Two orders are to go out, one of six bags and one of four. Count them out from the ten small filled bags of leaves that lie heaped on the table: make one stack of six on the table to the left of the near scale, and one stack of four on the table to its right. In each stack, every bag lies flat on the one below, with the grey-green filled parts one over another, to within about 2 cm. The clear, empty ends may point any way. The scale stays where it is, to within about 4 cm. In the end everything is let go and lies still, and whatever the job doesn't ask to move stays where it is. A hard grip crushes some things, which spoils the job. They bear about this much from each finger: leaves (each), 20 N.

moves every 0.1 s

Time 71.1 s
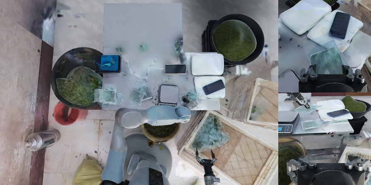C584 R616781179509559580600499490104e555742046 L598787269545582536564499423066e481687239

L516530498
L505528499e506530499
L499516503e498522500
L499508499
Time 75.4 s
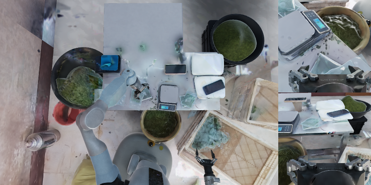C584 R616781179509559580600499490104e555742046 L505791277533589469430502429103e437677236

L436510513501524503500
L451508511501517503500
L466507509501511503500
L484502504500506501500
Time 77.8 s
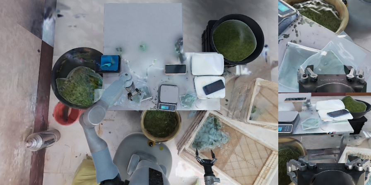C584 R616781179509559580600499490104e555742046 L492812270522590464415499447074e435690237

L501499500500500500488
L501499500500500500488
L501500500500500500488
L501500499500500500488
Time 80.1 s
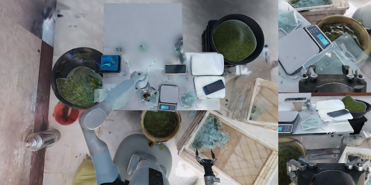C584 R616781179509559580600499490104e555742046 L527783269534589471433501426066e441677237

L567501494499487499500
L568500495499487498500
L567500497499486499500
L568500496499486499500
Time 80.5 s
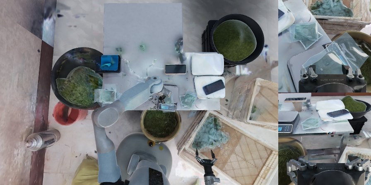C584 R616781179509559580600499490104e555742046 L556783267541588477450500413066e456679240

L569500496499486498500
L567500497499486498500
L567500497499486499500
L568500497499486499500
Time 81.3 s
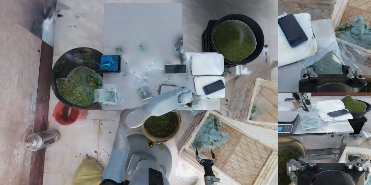C584 R616781179509559580600499490104e555742046 L603787263549586491482500402066e486692238

L503511504
L500504502
hold
hold
L500508502
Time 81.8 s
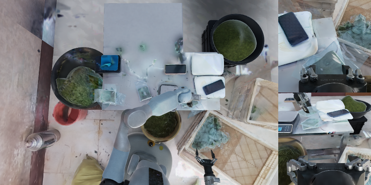C584 R616781179509559580600499490104e555742046 L603790264550586491482500402066e488694238

L500516503
L499523502
L499524502
L499520501
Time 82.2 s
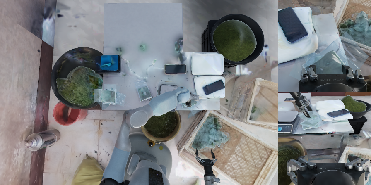C584 R616781179509559580600499490104e555742046 L603798264550586491482500402066e489698237

L499516501
L499509501500500500524
L499503501500500500524
L499501501500500500518
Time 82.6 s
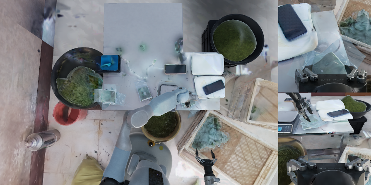C584 R616781179509559580600499490104e555742046 L603801264550586491482500402087e490700236

L500501501500500500505
hold
hold
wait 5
L499489500500500500505
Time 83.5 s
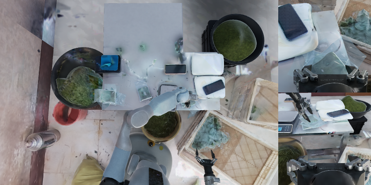C584 R616781179509559580600499490104e555742046 L603800265549586491482500402090e489700237

L499479500500500500505
L491466503500500500513
L483461504500501500511
L467470508501506500507
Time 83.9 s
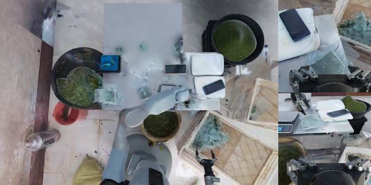C584 R616781179509559580600499490104e555742046 L597788266549587490480500402102e483692239

L454482509500511499500
L440495514500512500500
L435501517500512501500
L434503516500512501500
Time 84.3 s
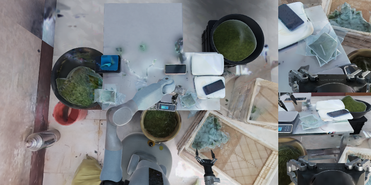C584 R616781179509559580600499490104e555742046 L573786272546586481462500407103e468687241

L434503516500512500500
L434503517500511500500
L434503518500511500500
L434502519501511500500
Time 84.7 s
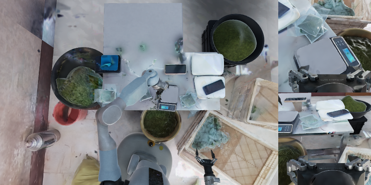C584 R616781179509559580600499490104e555742046 L546788277542586472445500416103e455686241

L434503520501510500500
L435506519500511500500
L435510519500511500500
L438514518500509501500
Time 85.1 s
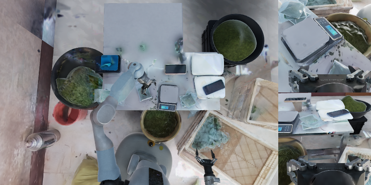C584 R616781179509559580600499490104e555742046 L519790284537586465431500428103e448690240

L440515518500508501500
L456512514501506500500
L469509511501503500500
L486503505
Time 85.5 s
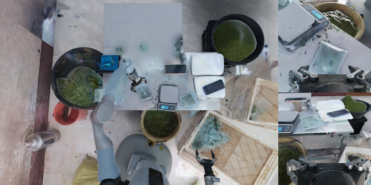C584 R616781179509559580600499490104e555742046 L502795288532587462425499434103e447695240

L497500503
L502499501
L502499500
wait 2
L504507497
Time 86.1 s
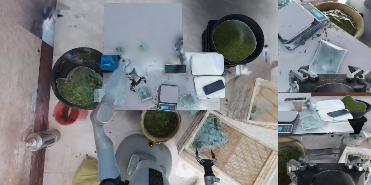C584 R616781179509559580600499490104e555742046 L502795289533587463425500434103e447695240

L507516493
L508525487499500500494
L510528485499500500494
L508526486499500501495
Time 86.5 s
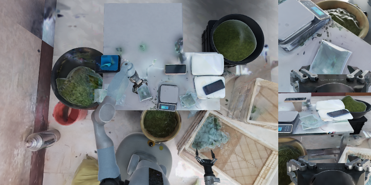C584 R616781179509559580600499490104e555742046 L506804285534586463426500433098e448698240

L507521488
L506518491
L505517492
L502511494500500500494
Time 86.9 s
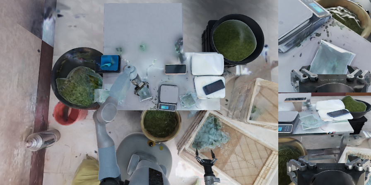C584 R616781179509559580600499490104e555742046 L508811282533586462425500433097e449701240

L500504497500500500494
L499500499500500500488
L499500500500500500488
L499500500500500500488
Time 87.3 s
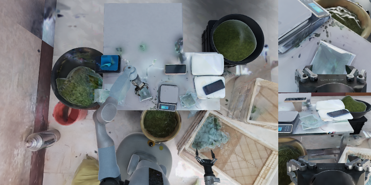C584 R616781179509559580600499490104e555742046 L508812281534586462425500433083e449701240

L499500500500500500488
L499500501500500500488
L500500500500500500488
L500500500500500500488
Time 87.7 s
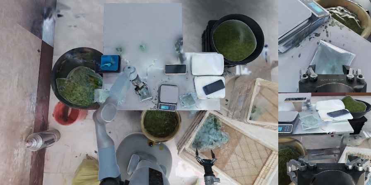C584 R616781179509559580600499490104e555742046 L508812281534586462425500433068e449701240

L500500500500500500488
L500500500500500500488
L500500500500500500494
L500500500500500500494
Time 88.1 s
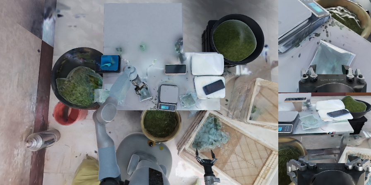C584 R616781179509559580600499490104e555742046 L508812281534586462425500433066e448701240

L500500500500500500494
L500500500500500500504
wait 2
L500493500
L500486500
L501471501
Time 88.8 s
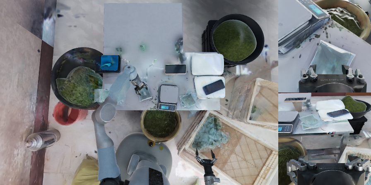C584 R616781179509559580600499490104e555742046 L508808281533586462426499433066e447698240

L501460500
L505447500
L508440499
L523448497501498499500
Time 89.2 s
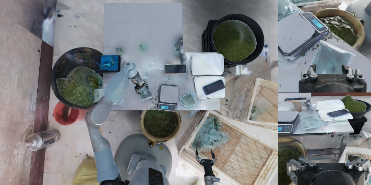C584 R616781179509559580600499490104e555742046 L510788281533587463427499432066e442687239

L535461495501494500500
L551479489500491500500
L562490488500488499500
L567497484499488499500e524490503
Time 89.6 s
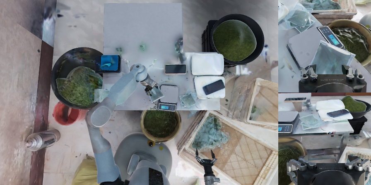C584 R616781179509559580600499490104e555742046 L531780278540587469439500421066e446681239

L567499485500488499500e527493503
L565500486500488500500
L566499485500488500500
L568499485500488500500
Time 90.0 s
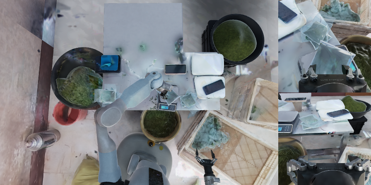C584 R616781179509559580600499490104e555742046 L559780274545587478456500410066e459680240

L568499484499488500500
L567500485500488500500
L567499487500487499500
L561501489500487499500e536516497
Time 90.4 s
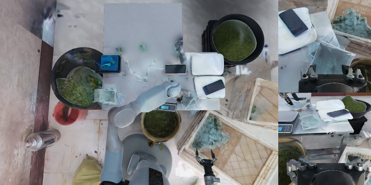C584 R616781179509559580600499490104e555742046 L586780268548587487474500403066e474683240

L555505491500488499500
L536511493499493499500
L518514496
L505509503
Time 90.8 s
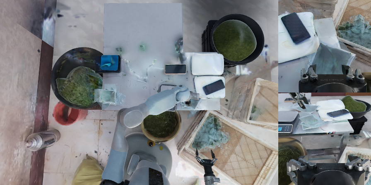C584 R616781179509559580600499490104e555742046 L599784265549587491483499402066e483689239

L502502502
hold
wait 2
L501507501
L501515501
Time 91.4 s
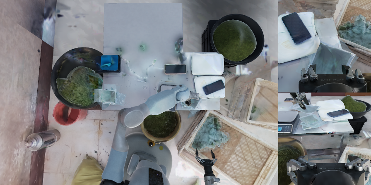C584 R616781179509559580600499490104e555742046 L599786266550586491483500401066e484690239

L499522500
L499523501
L499520501
L500516500
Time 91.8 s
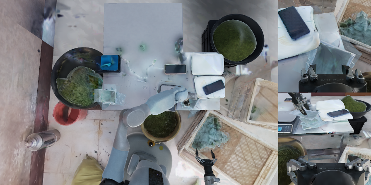C584 R616781179509559580600499490104e555742046 L599794266550586491483499402066e485695238

L500509500500500500525
L500503500500500500525
L500500501500500500518
L500500501500500500505
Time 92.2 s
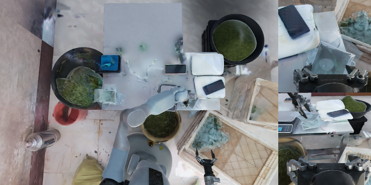C584 R616781179509559580600499490104e555742046 L599796266550586491483499401089e486696238

hold
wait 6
L500488500500500500505
L499476500500500500505
L494459495501500500513
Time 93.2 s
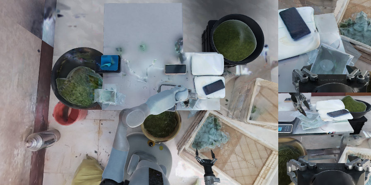C584 R616781179509559580600499490104e555742046 L598790266549587491483500401094e483692239

L487449489500500500511
L474455477500501499507
L462467469
L464482467e462467498
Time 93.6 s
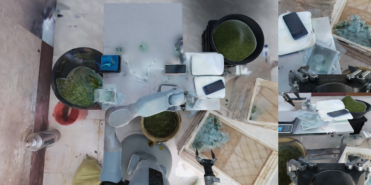C584 R616781179509559580600499490104e555742046 L586774259550586492484500401103e468681240

L476487472e478467495
L485495487
L494500496
hold
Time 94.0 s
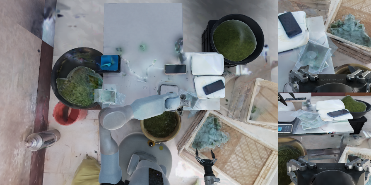C584 R616781179509559580600499490104e555742046 L582772254550586491483500401103e463673239

hold
hold
hold
hold
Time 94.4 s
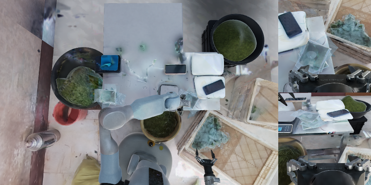C584 R616781179509559580600499490104e555742046 L582772254550586491483500401103e463673239

hold
hold
hold
hold
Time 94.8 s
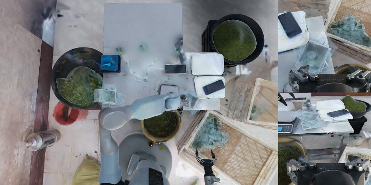C584 R616781179509559580600499490104e555742046 L582772254550586491483500402103e463673239

hold
hold
hold
hold
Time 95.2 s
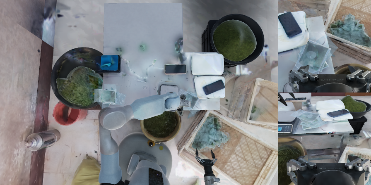C584 R616781179509559580600499490104e555742046 L582772254550586491483500402103e463673239

done
